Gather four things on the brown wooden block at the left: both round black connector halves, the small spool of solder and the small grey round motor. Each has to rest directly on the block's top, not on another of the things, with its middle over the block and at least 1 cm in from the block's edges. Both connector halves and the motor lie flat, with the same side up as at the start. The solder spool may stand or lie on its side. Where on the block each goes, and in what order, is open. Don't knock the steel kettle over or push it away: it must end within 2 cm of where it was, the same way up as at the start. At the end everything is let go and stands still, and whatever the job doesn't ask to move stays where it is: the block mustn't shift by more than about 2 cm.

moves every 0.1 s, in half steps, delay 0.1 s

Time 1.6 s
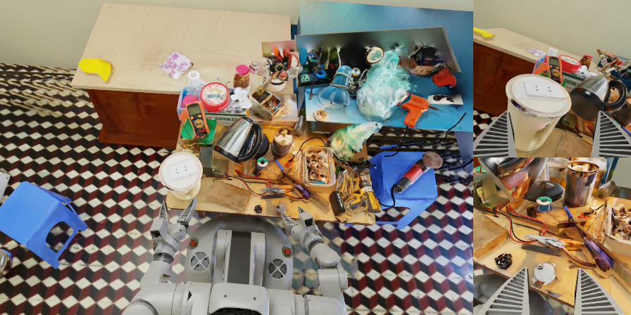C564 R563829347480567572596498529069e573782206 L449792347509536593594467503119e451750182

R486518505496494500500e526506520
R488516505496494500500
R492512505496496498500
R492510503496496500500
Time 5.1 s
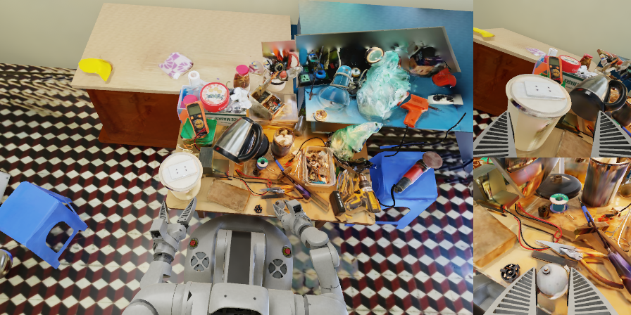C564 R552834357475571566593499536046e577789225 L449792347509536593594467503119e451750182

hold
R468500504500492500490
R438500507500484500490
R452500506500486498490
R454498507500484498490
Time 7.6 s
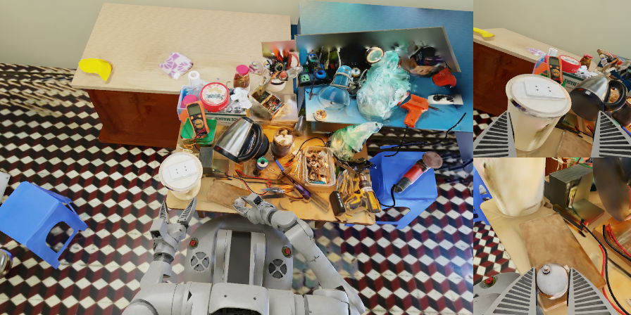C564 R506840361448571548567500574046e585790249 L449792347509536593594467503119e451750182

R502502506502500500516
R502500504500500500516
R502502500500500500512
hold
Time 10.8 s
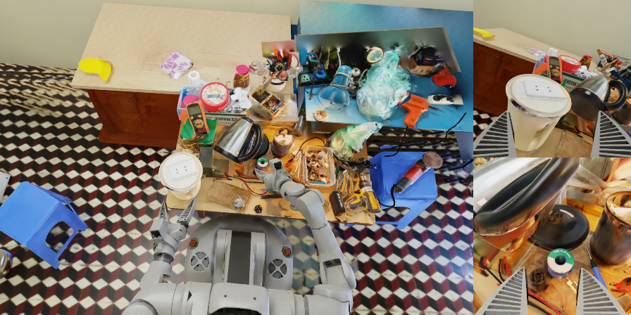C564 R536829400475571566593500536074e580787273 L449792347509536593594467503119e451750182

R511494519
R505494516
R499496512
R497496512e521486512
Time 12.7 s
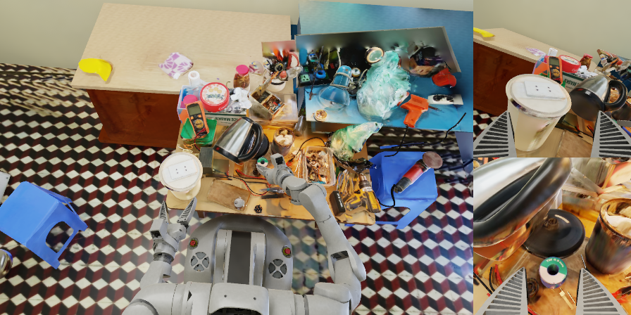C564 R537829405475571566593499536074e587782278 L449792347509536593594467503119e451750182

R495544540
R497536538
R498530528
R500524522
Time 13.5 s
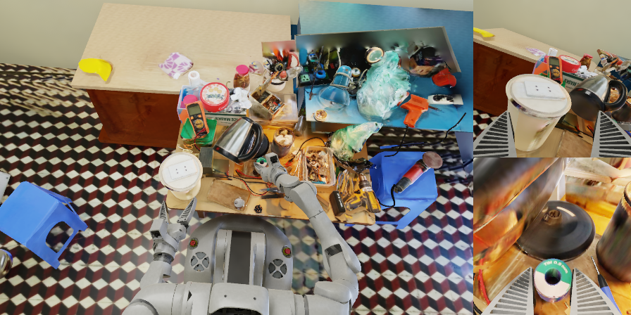C564 R534841412475571566593500536055e584782281 L449792347509536593594467503119e451750182

R506498504502502500491
R506500504502502498491
R504476502
R502452500
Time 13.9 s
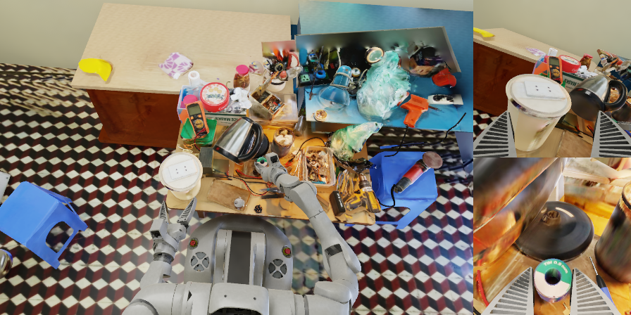C564 R535840412476571566593499535055e584782281 L449792347509536593594467503119e451750182

R493434482
R489430465
R488464469e508500493
R493496484e510498497
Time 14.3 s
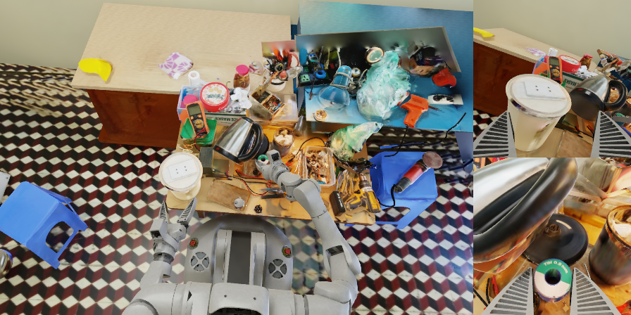C564 R535829410476570567594498535055e584782282 L449792347509536593594467503119e451750182

R504502498
R500496502
R498496502
R498496502
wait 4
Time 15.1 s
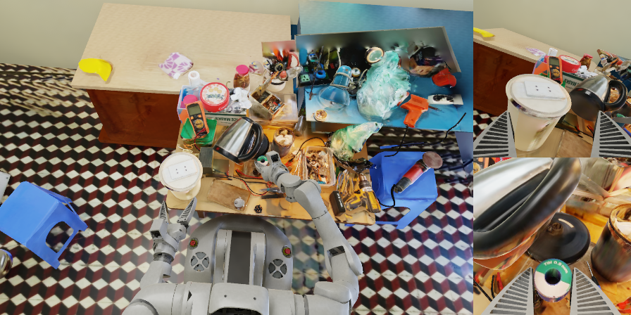C564 R534828408476571566594499535055e585782281 L449792347509536593594467503119e451750182

R484500473500492500490
R468502448500484500490
R472512446498486500490
R474514444498488500490
R467512436498484500490e538494475
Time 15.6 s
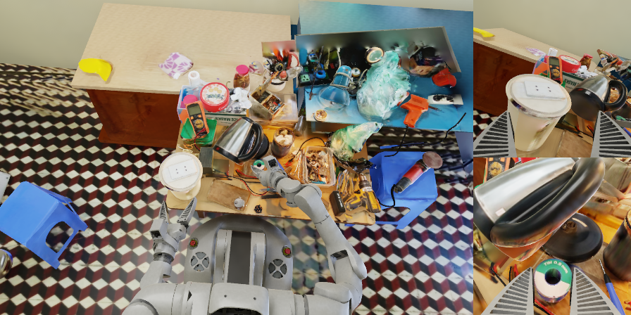C564 R528827400470570565590499543055e589782278 L449792347509536593594467503119e451750182

R463512431496482500490e542490477
R464506447500484498490
R450508450500484498490
R448508452500484498490
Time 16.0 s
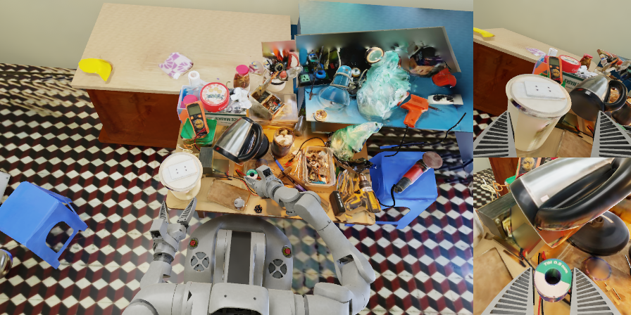C564 R519828389462570560584499554055e594781274 L449792347509536593594467503119e451750182

R445508468500484498490e505492512
R437508483498484500490e496492526
R438496499500486500490
R434494505502488500490
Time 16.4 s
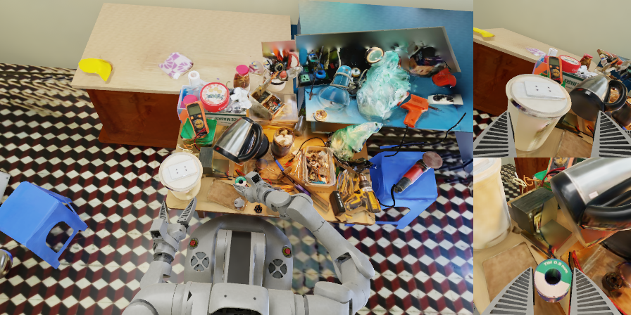C564 R506830382456571554577500563055e593780276 L449792347509536593594467503119e451750182

R430498509502488500490
R431498513502488500490
R433502515502490500490
R439504515502490500490
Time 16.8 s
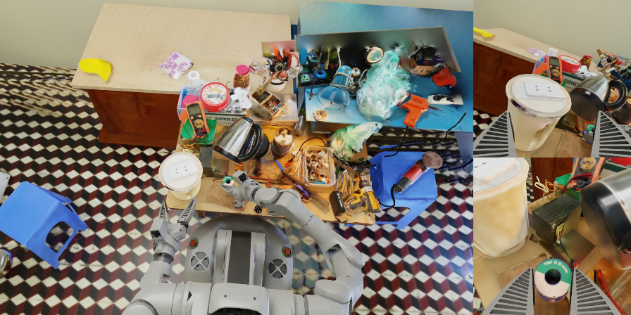C564 R493830382451571551572500569055e588780282 L449792347509536593594467503119e451750182

R447506510500492500490e478488532
R461504511502494500490
R481510511
R495520508
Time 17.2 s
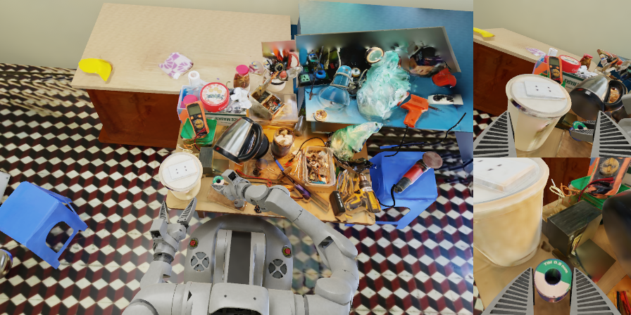C564 R482832383448571548568500574055e583779288 L449792347509536593594467503119e451750182

R498524504
R498520502
R498518500
R498516498
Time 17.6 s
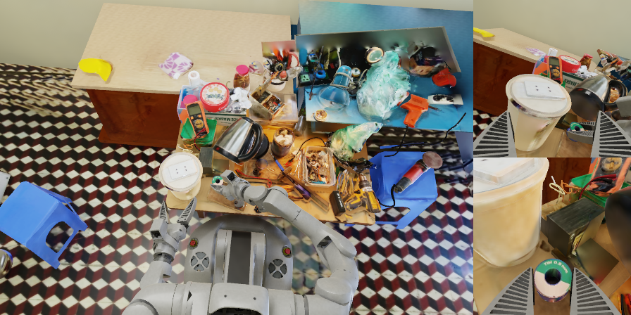C564 R481836384448570548567499574055e583779288 L449792347509536593594467503119e451750182

R498516498
R498518498
R500518498
R500516496
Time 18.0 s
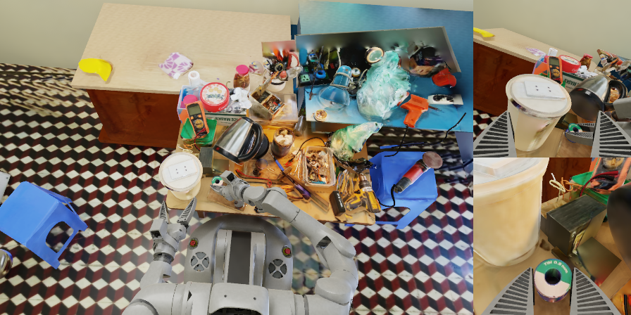C564 R481838385448570548568499574055e582779287 L449792347509536593594467503119e451750182

R500512496498498500516
R500508496498498500516
R504504502500500498512
R504504504
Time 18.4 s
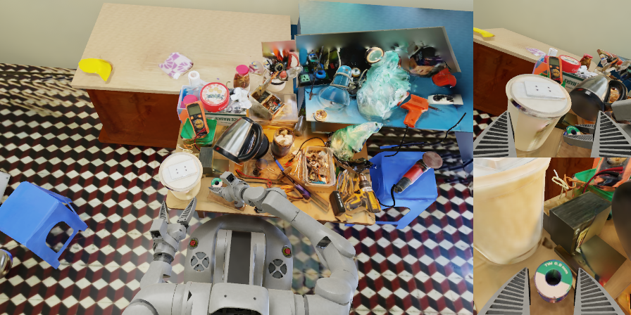C564 R480839384447571547567500574068e582779287 L449792347509536593594467503119e451750182

R504504502
R504502502
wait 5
R508472495
R517442491500502500500
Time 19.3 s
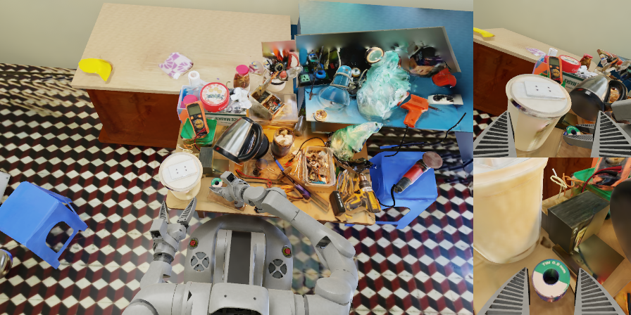C564 R481839384448571547567499574069e582779287 L449792347509536593594467503119e451750182

R542448497502510502500
R562478495500516500500
R561498489496516500500
R562502491498516500493
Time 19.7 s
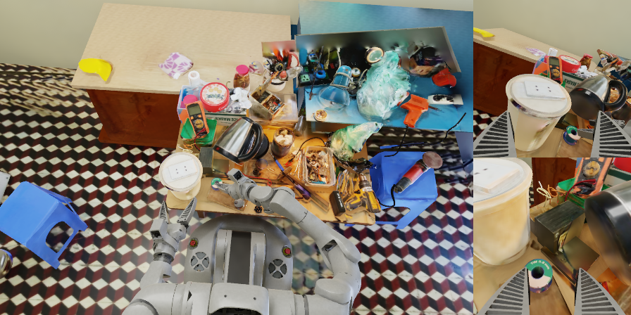C564 R490830385452570552573498569069e586780285 L449792347509536593594467503119e451750182

R570506495498518500493
R566508493496516500500
R566508493498516500500
R570506495498518500500
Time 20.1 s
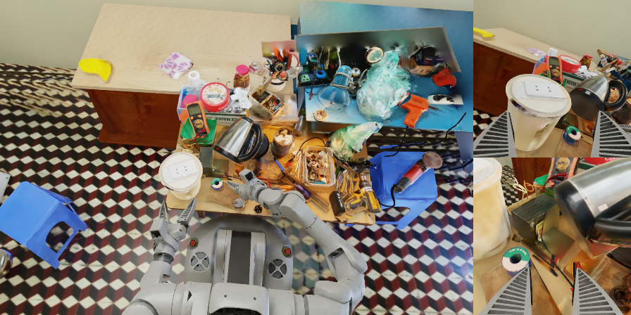C564 R504829385459571558580498560062e590781278 L449792347509536593594467503119e451750182

R564506493498518502500e532498470
R562506501498516502493e532494476
R567504511500514500493
R559504512498514500500
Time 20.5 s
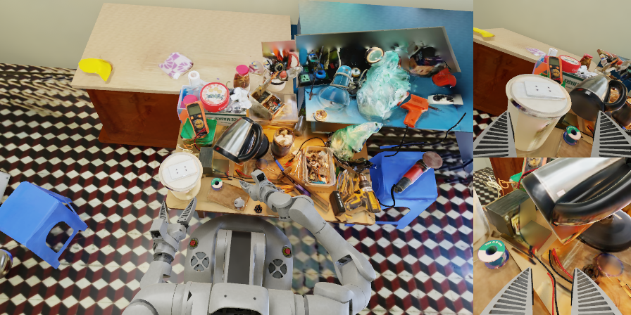C564 R517829386466571562587499550056e595781273 L449792347509536593594467503119e451750182

R534504503498508502500
R525506510
R525504518500504500500
R528500524
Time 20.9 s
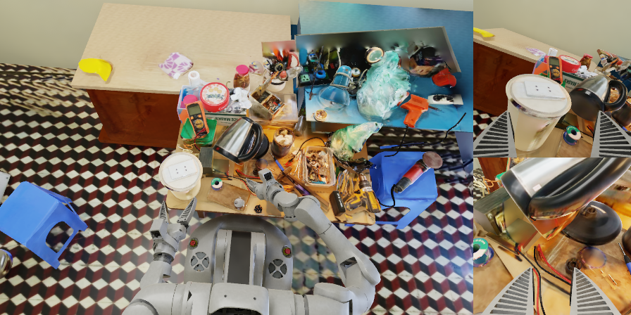C564 R524831388468571563589499546055e598780272 L449792347509536593594467503119e451750182

R522496524
R518496521
R515496517
R513496513
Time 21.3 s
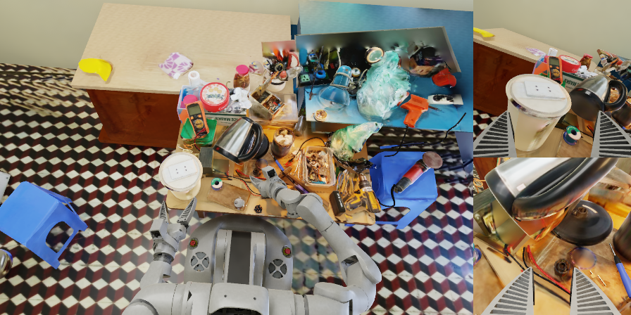C564 R528831391469571563589499545055e599779273 L449792347509536593594467503119e451750182

R511496513
R511496513
R511496511500502502500
R511498509
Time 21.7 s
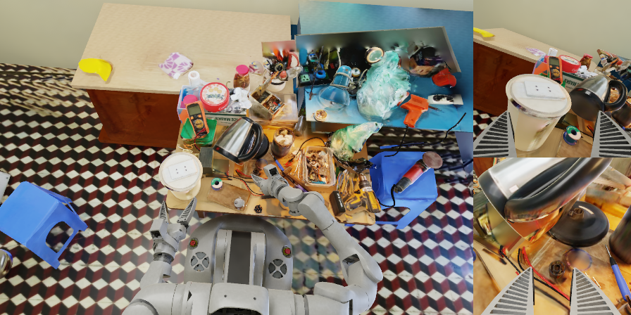C564 R530831393469571563589499545055e599778273 L449792347509536593594467503119e451750182

R507496508
R504494506
R502494506
R502494506
R502494506
R500494504
R500496504
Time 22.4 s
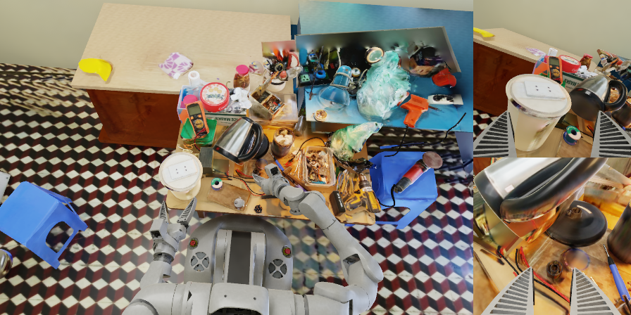C564 R531831394469571563590500544055e599778274 L449792347509536593594467503119e451750182

hold
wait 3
R493520517
R486540533
R482546531
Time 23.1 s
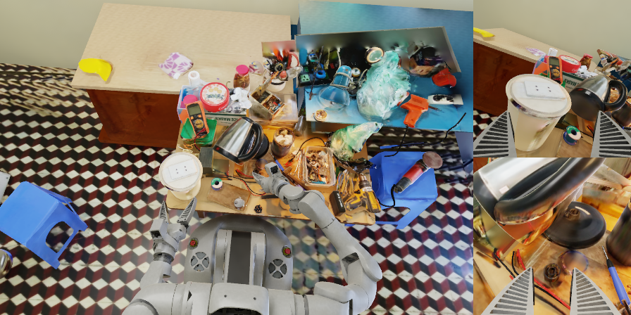C564 R530833397469571564590499544055e598778275 L449792347509536593594467503119e451750182

R484540529
R486534521
R489528513
R492516505500500500466
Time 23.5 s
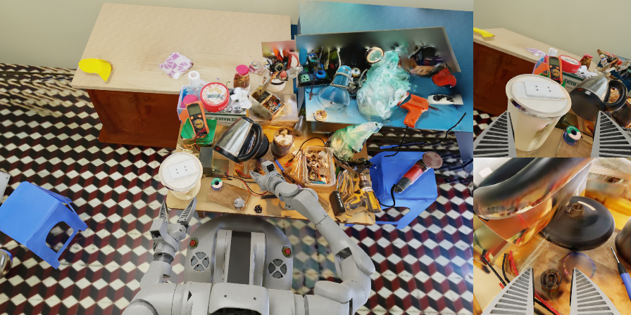C564 R528841402469571564590500544055e594779278 L449792347509536593594467503119e451750182

R496508500500500498466
R496506498500500498486
R498506496500498498492
R500506494500498498492
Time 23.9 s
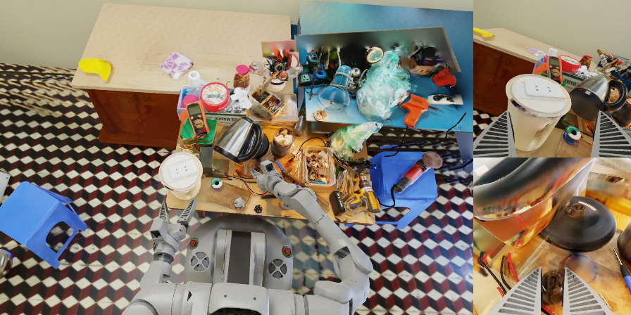C564 R527842403470570564590500543030e593779278 L449792347509536593594467503119e451750182

R500506494498500500492
R500482496
R500458496
R495438482
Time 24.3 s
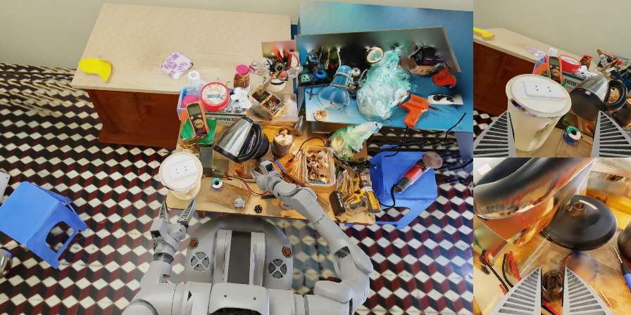C564 R527840402470571563590500543030e594779278 L449792347509536593594467503119e451750182

R491434463
R491468467
R495496484
R500504494
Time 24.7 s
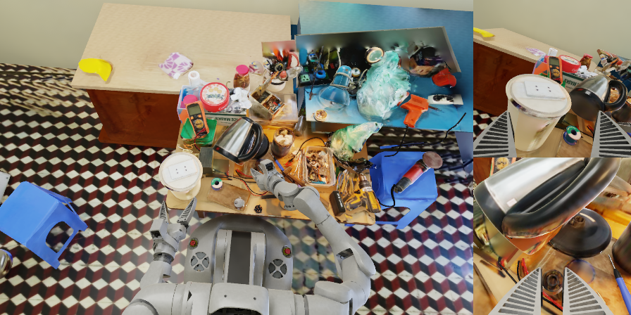C564 R526830398470571564590499543030e594779278 L449792347509536593594467503119e451750182

R500502496
R500502496
R500502496
hold
hold
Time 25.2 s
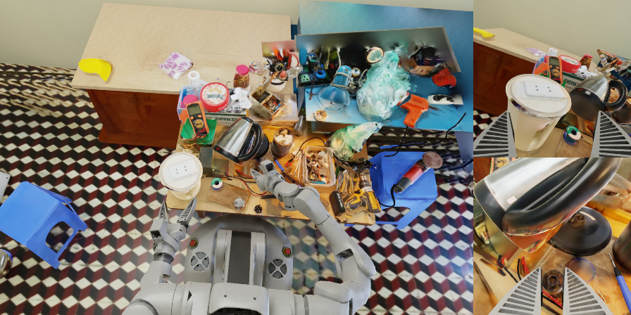C564 R526830398470571564590500543030e595779277 L449792347509536593594467503119e451750182

hold
R484500473500490500490
R468500446500480500490
R478504453502484498490
R475506460502486498490
R460506451500482498490
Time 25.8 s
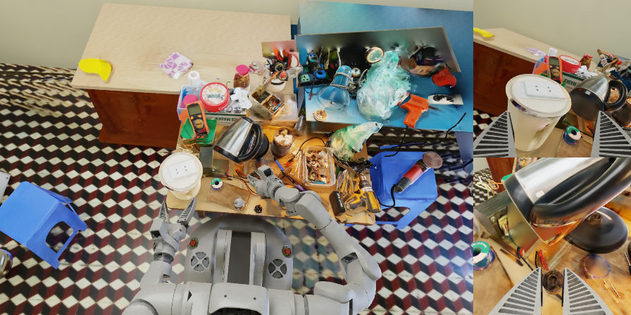C564 R521830389463571560585500553030e599778275 L449792347509536593594467503119e451750182

R458504451500482498490
R455504457500484498490
R445506460502484498490
R445500468502486500490
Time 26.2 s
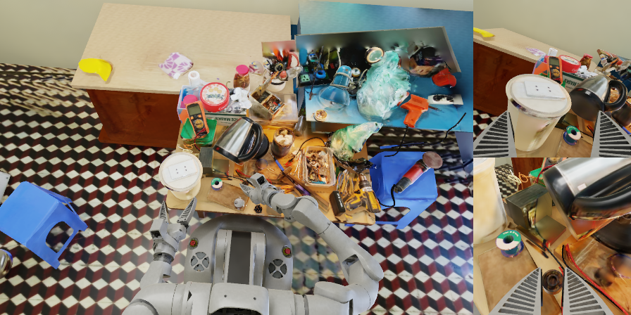C564 R511831379456571555578500562030e600778273 L449792347509536593594467503119e451750182

R440496474502488500490
R434498477502488500490
R436496481502488500490
R443504484502490500490
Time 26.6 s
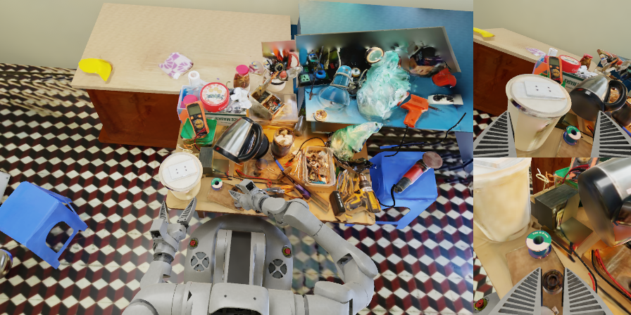C564 R501832373452571551573500568030e597779274 L449792347509536593594467503119e451750182

R447510486502492498490
R453510487502492500490
R465506495502494500490
R482514499
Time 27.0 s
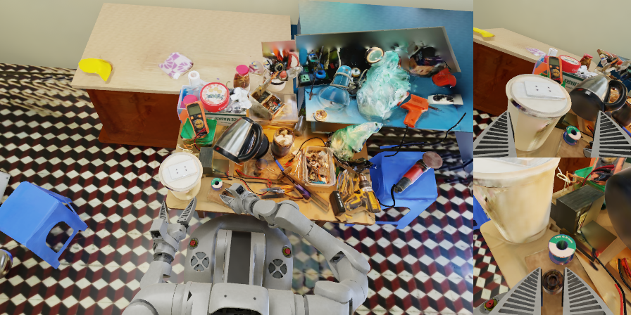C564 R489834369448571548568500573030e592781276 L449792347509536593594467503119e451750182

R492520503
R496520502
R496518502
R498518500
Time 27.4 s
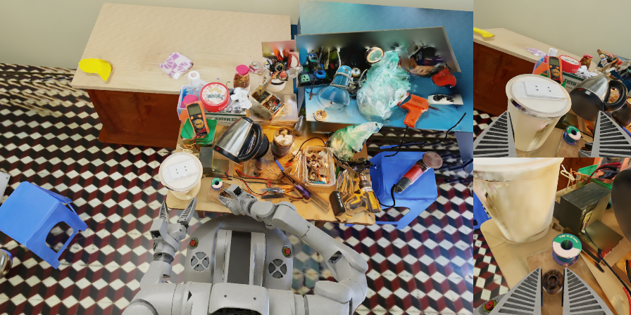C564 R487837369448571548567500574030e591781276 L449792347509536593594467503119e451750182

R498514498
R498514498
R498516500
R498516500
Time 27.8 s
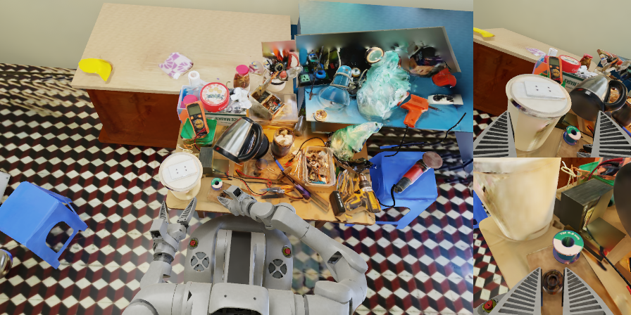C564 R487839369448571548567500574030e591782275 L449792347509536593594467503119e451750182

R498510498
R498506498500498500517
R498504498500498500517
R500504502502500498512
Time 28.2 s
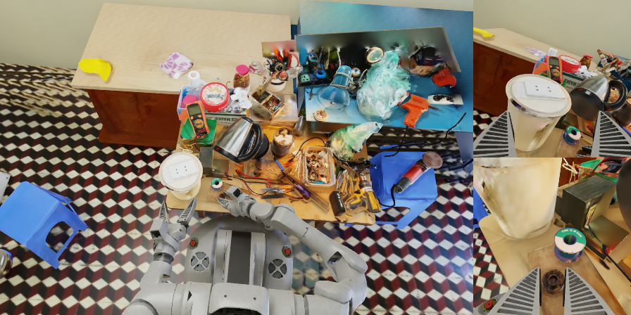C564 R487841369447571547567500574034e591782275 L449792347509536593594467503119e451750182

R500500504
hold
hold
hold
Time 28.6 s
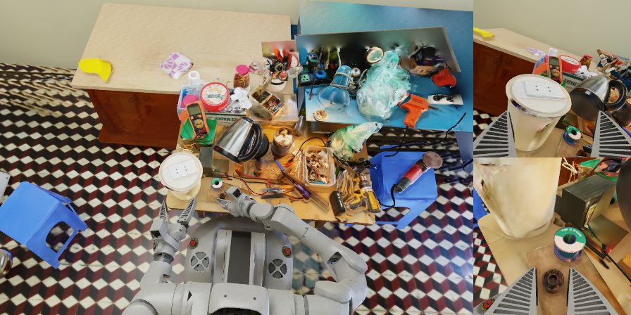C564 R487841369448571548567499574045e591782275 L449792347509536593594467503119e451750182

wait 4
R506470496
R511438491
R535444485
R554468476
R556488472
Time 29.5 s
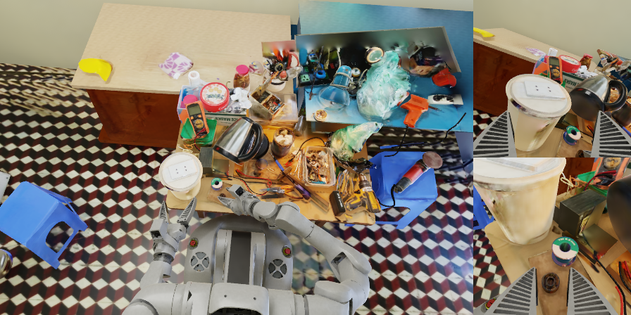C564 R491831367448570549567498574045e595780275 L449792347509536593594467503119e451750182

R558500470496502500506
R566504469496504500506
R566508469
R564510467
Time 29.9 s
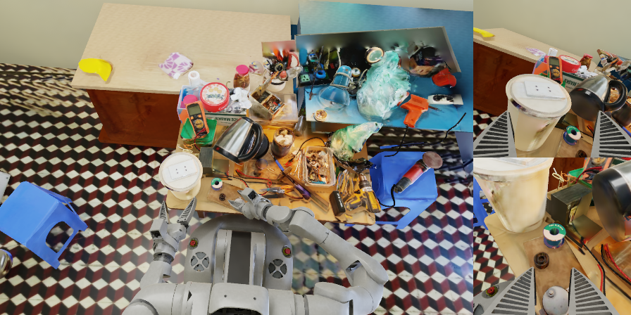C564 R503829363449571549568499573050e605776268 L449792347509536593594467503119e451750182

R568508467
R566508467
R566512467498502500506
R566512467498504500506
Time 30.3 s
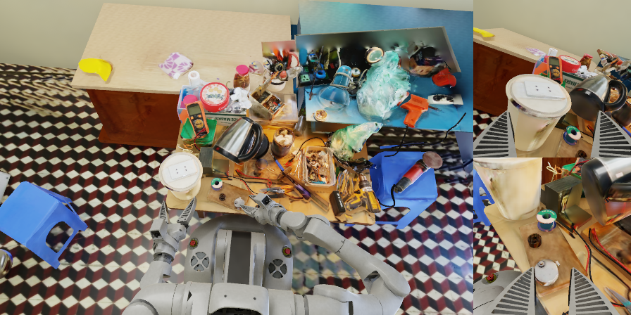C564 R516830358449570549568498573051e616767259 L449792347509536593594467503119e451750182

R562512467
R538512475
R531516484e510488467
R529514490e504494468
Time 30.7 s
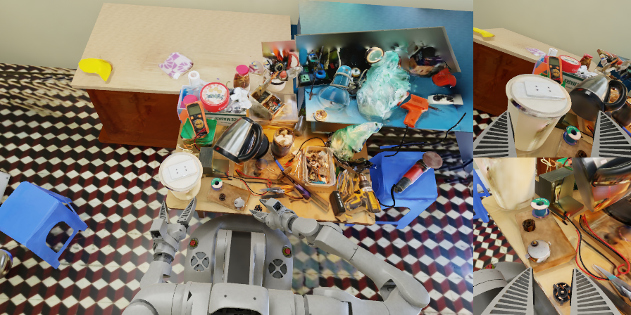C564 R526831354450571550569498572055e624758251 L449792347509536593594467503119e451750182

R527526480
R523520486
R522512494
R518508497e497504480
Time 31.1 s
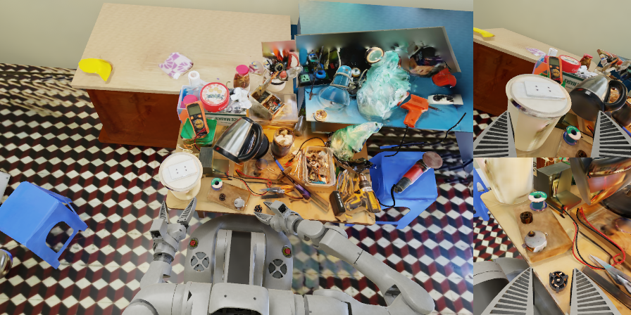C564 R530834352450571549569499572055e625757247 L449792347509536593594467503119e451750182

R514506499e492512479
R507516485
R509510491
R512506497
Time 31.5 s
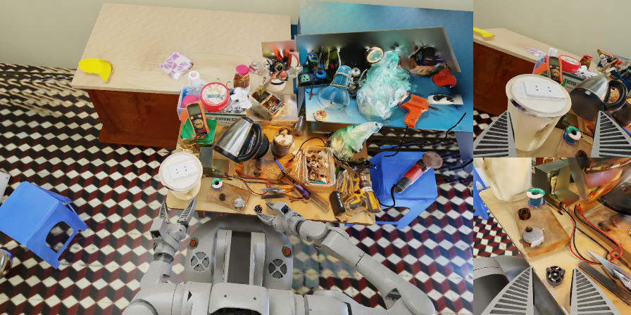C564 R533835351450571549569499572055e625757244 L449792347509536593594467503119e451750182

R512506499e493512481
R508502499e491514483
R499508490
R502504496
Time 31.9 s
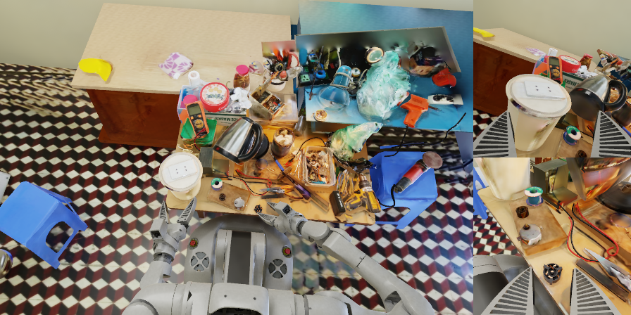C564 R534836351450571550569499572055e624758242 L449792347509536593594467503119e451750182

hold
hold
hold
hold
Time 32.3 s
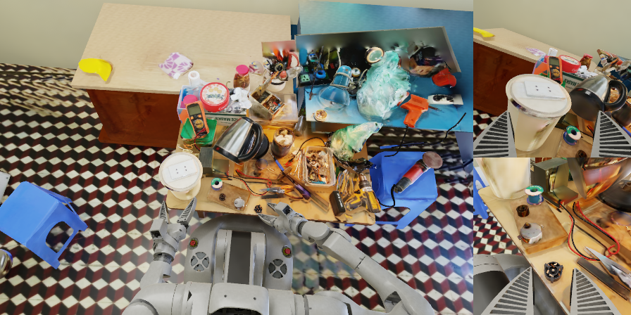C564 R535836351450571549569499572055e623759242 L449792347509536593594467503119e451750182

R489520513
R476542524
R470540532
R474532534
R482528523
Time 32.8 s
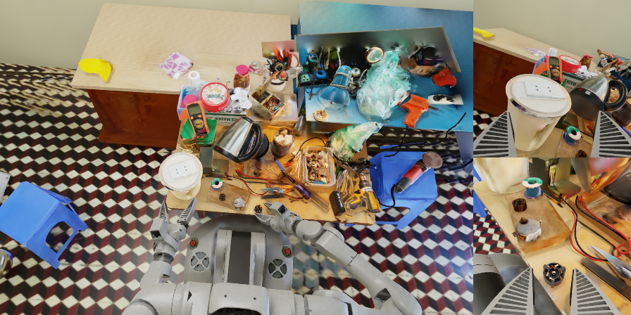C564 R531844354450571549569499572055e619766244 L449792347509536593594467503119e451750182

R485522517
R491510511500500502469
R492500507500500502469
R496498502502500500487
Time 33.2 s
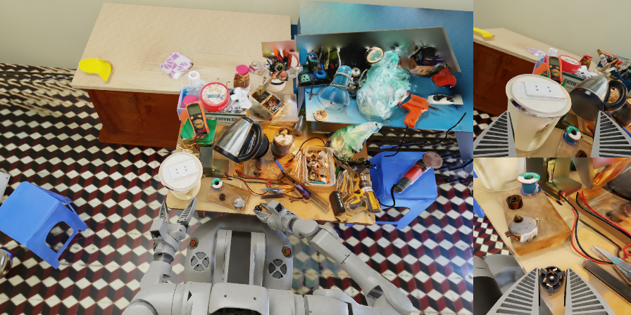C564 R529848357450571549570500572035e615770246 L449792347509536593594467503119e451750182

R496500500500500500492
R496500498500500500492
R496502496500500500492
R498472498
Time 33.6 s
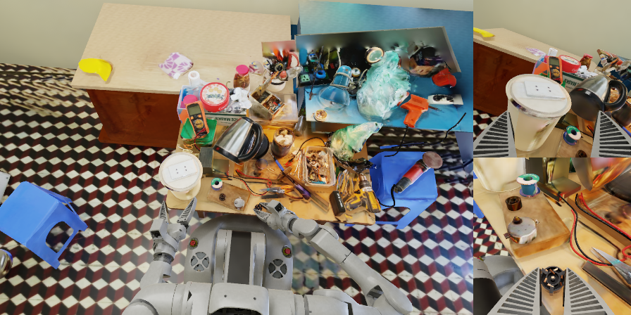C564 R529848357450571550570499572033e615770246 L449792347509536593594467503119e451750182

R498444498
R490422501
R478414498e494508521
R484442503e489512515
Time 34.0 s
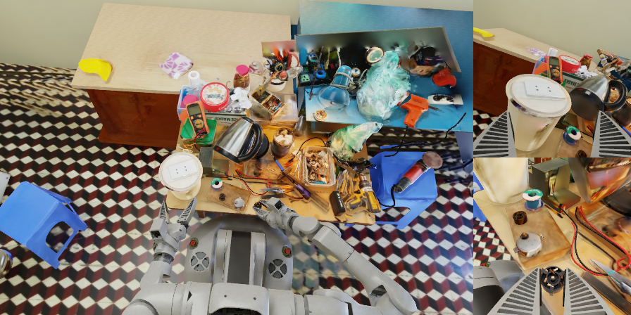C564 R527836357450571550570499571033e617769248 L449792347509536593594467503119e451750182

R492482501
hold
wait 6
R475500518
R453500536500498500490
